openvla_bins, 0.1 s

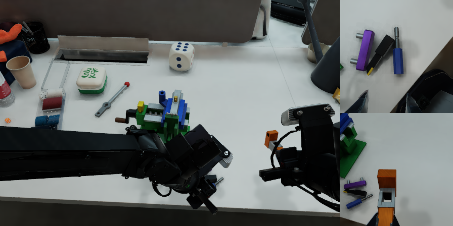R 212 78 488, -16 -11 98, 98 -13 14, 14. L 60 160 592, 35 36 86, 59 63 -51, 38. Camera 616, 0 -68 -73

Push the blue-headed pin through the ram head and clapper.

128 128 128 128 128 128 0 130 130 130 124 126 127 107
